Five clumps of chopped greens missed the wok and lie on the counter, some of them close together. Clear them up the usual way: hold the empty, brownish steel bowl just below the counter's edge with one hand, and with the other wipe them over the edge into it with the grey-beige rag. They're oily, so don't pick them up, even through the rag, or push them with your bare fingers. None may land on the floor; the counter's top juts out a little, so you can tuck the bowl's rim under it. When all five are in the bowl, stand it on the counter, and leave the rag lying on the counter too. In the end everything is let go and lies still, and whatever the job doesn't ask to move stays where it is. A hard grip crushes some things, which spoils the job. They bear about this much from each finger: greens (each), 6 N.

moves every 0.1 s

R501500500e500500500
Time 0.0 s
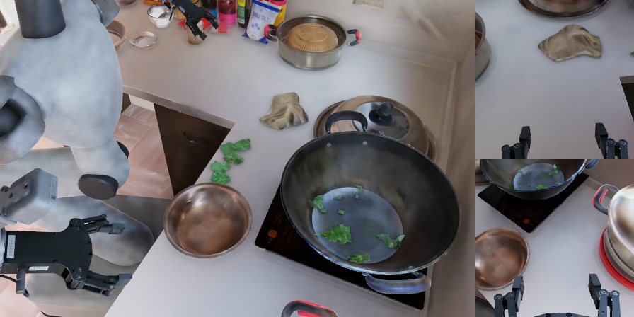C550 R461621306578556528532503405071e350631312 L478657514572559463455498411071e360642515

R505502502501500500500e502499498
R510504504502499500500e504499496
R515507507503499500500e506498494
R519509508504499500500e507498493
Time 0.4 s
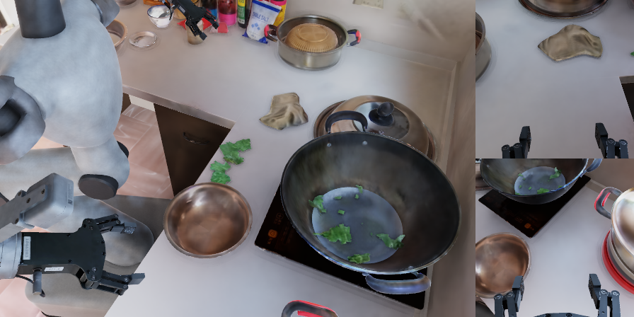C550 R466622308578555530532506405071e352630311 L478657514572559463455498411071e360642515

R522513511505499501500e509497491
R524516513506499502500e510497489
R525519515507499503500e512496489
R525522516507500504500e513496488
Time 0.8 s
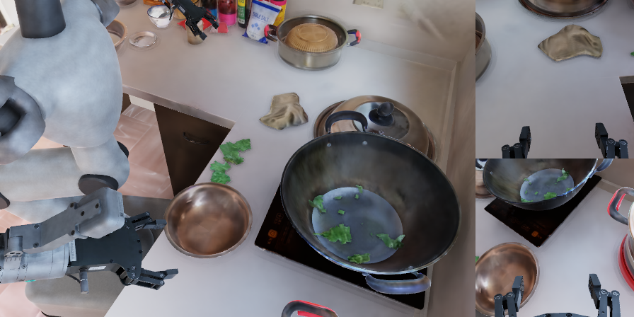C550 R476629313577554535531516406071e356629307 L478657514572559463455498411071e360642515

R524526517507501506500e514495488
R522529519507501508500e514495488
R519533520507501509500e515495488
R515537520506502510500e514495489
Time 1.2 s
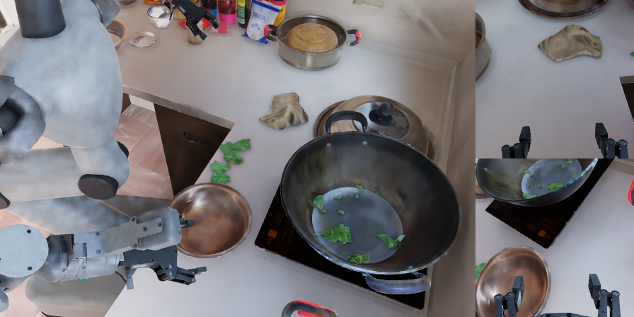C550 R484640319572558538527527408071e361627302 L478657514572559463455498411071e360642515

R511539520506502512500e515494490
R506541521505502513500e515494489
R501542519503502514500e515494491
R496541519502501515500e514494491
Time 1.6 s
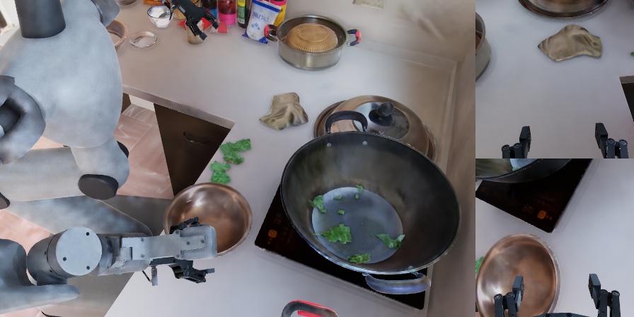C550 R486659327561569539515539409071e367625298 L478657514572559463455498411071e360642515

R493539518502501514500e514494492
R490536515501501514500e512495493
R488533513500501513500e511495494
R488527510499500511500e509496495
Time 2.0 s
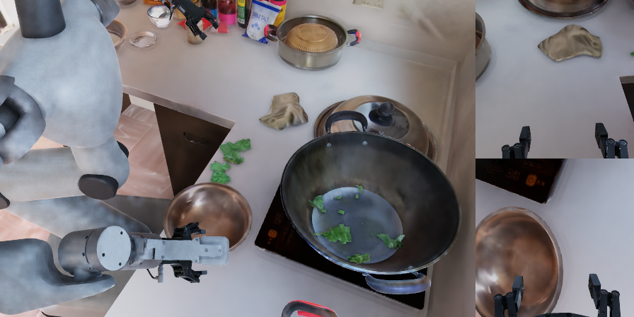C550 R483672332548578539506541409071e372623296 L478657514572559463455498411071e360642515

R488522508500500509500e507497497
R491516506500500507500e505498497
R495510504500500504500e504498498
R498503502e501499499
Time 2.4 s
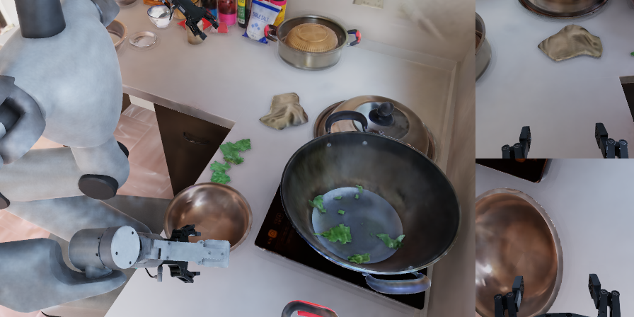C550 R479679335540583539502541409071e374622294 L478657514572559463455498411071e360642515

hold
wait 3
L501501499e501501500
L504503498498501500500e504505501
L509505494496502499500e509510502
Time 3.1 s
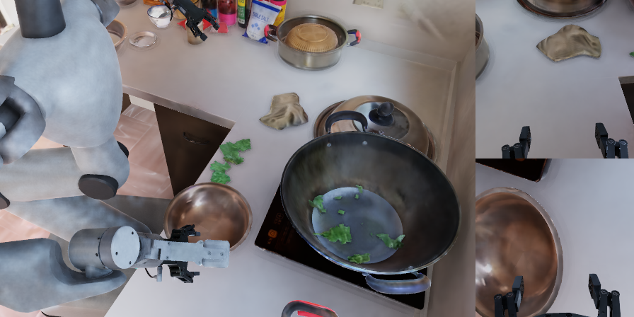C550 R479679335540583539502541409071e374622295 L479658514571558461454496411071e361644515

L514507491494502498500e514516503
L519509487493503498500e519520503
L523510483492505498500e525522505
L527511478492507498500e530523506
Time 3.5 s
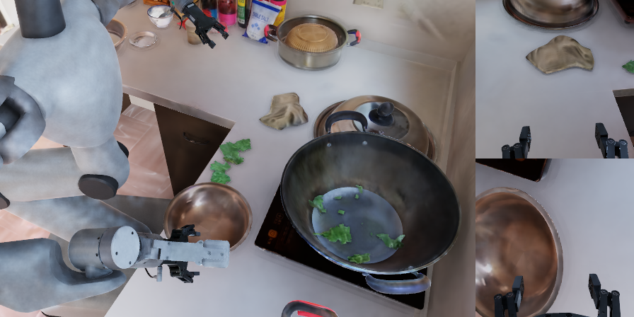C550 R479679335540583539502541409071e374622295 L487663508570553452450489414071e369651516

L530512473492508498500e534524505
L533511468492509499500e539523505
L535510464493510499500e543521506
L536509461495512499500e547517506
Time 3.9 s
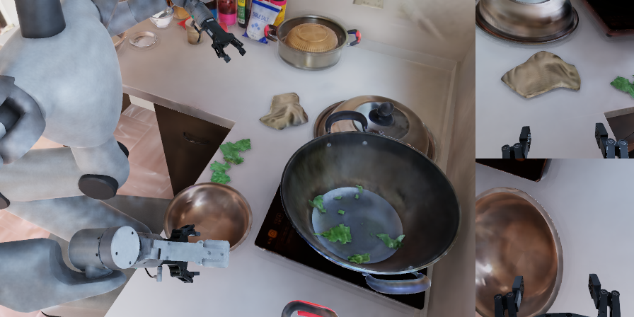C550 R479679335540583539502541409071e374622295 L500669495563547438439481423071e385659519

L535509458497513500500e550513506
L535507458499513501500e552509506
L533507458502513501500e552504505
L531507461504513501500e551499505
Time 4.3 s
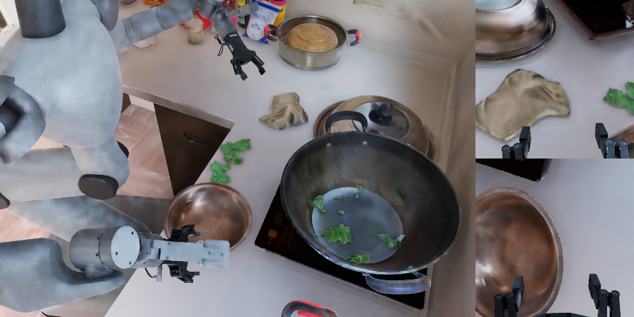C550 R479679335540583539502541409071e374622295 L513674478549549428426479436071e405662521

L528507466506513501500e550494505
L526506472509512501500e548489505
L525506479511510501500e545485505
L523507486512508501500e541482505
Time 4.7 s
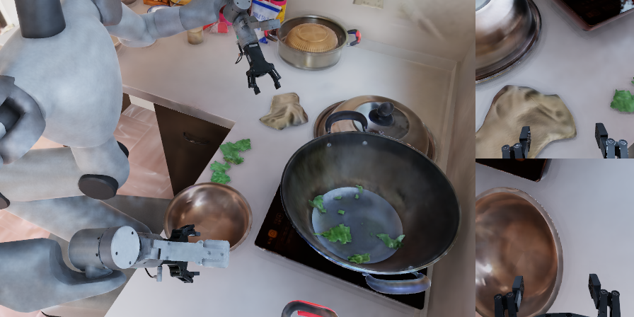C550 R479679335540583539502541409071e374622295 L522678469538558428418484445071e422659523

L521507494513507501500e536480505
L520506501513506501500e533478504
L519504506513504501500e528478504
L517503511513502501500e523479504
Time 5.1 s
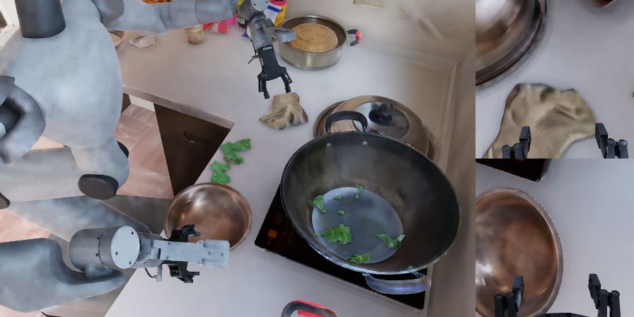C550 R479679335540583539502541409071e374622295 L531682469530573439414493450071e436650525

L515501514512501501500e519480503
L513500514510501500500e515482503
L511499513508500500500e511486503
L508499511506500500500e507490502
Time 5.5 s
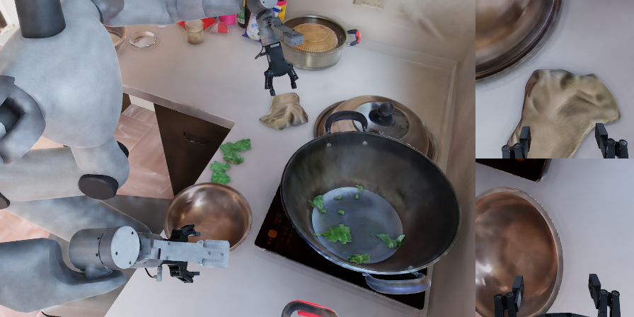C550 R479679335540583539502541409071e374622295 L535683474529581448414498450071e441644526

L505498507503500500500e504494501
L502499503e501497501
hold
hold
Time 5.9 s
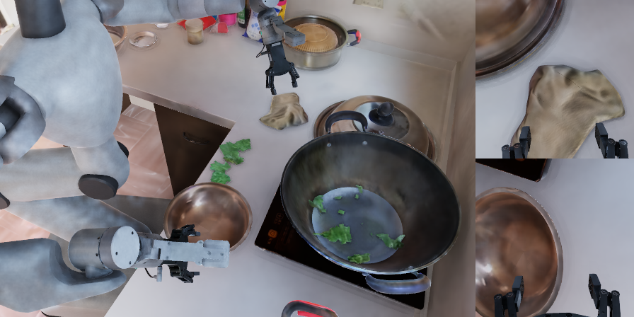C550 R479679335540583539502541409071e374622295 L536683476528582450414499450071e442643526

L501498501
L501498501
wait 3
R502504501499500500492 L502504497500500500493
R504509503499500500492 L504508494500500500493
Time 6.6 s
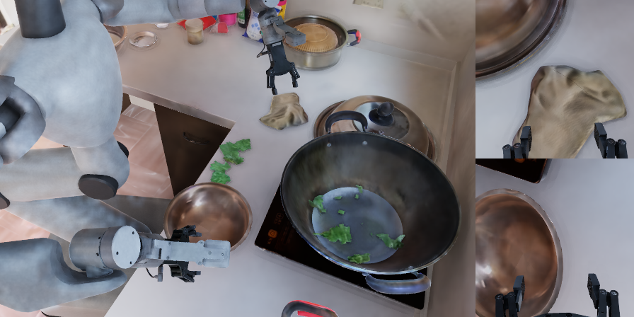C550 R480679335541583538502541409067e375621294 L537683475529582450414500450067e442642526

R505511504500500501486 L504510491500500500489
R504511504500500501490 L504509491500500500492e504495500
R502507502500500500494 L502506494500500500495e502492503
R502506502500499500490e505490497 L502505499502500500492
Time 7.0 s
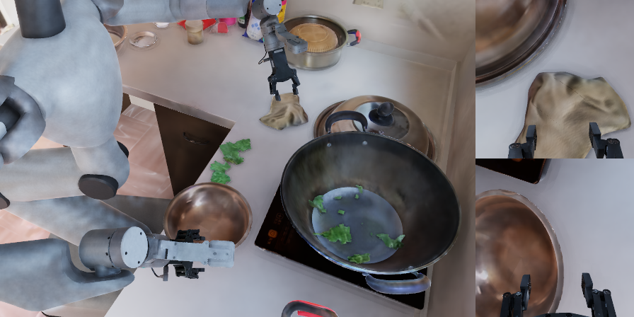C550 R481683336540583538502541409056e377620293 L538686472529582450414500450058e444642526

R503507502500500500491e507488496 L503505496501500500492
R502509501499500501494 L503506494500500500495
R502508501499500501494 L502506495500500500492
R503506502500500500495 L502506496500500500493e502496501
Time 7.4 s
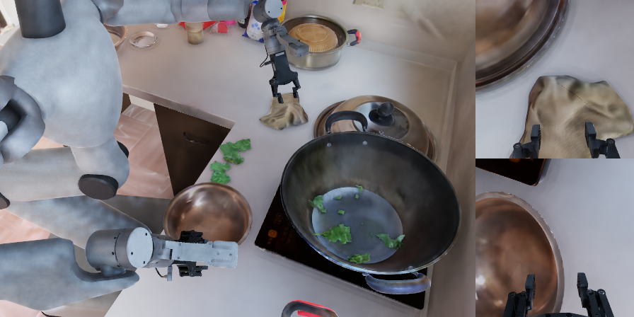C550 R482685338540583538502541409045e379617292 L539688470529582451414500450047e445642525

R502506502 L501507496500500500495e502495501
R502506501 L502505499
R502505501 L501504498
R502505501 L501504497
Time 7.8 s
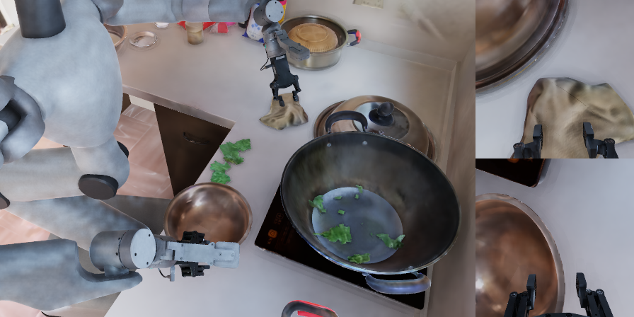C550 R483687338541583538502541409044e381616292 L540690470529582451414501449045e445641525

R501505501 L501505498
R501504501 L500506498
R501504500 L500506498
R501504500 L499506498
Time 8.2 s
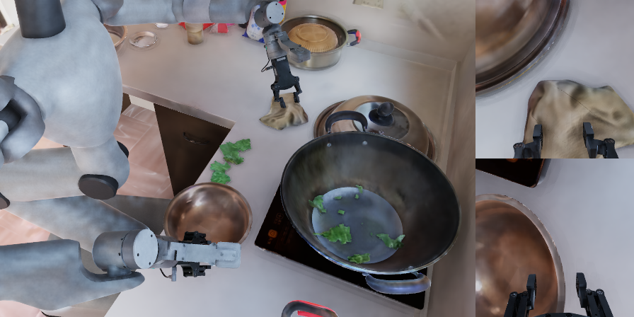C550 R484688339541583538502541409044e382615291 L540691469530582451414501449045e446642524

R501503500 L499505499e501496502
R501503501 L498506499e500496502
R501503501 L500504501
R501503500 L501503500
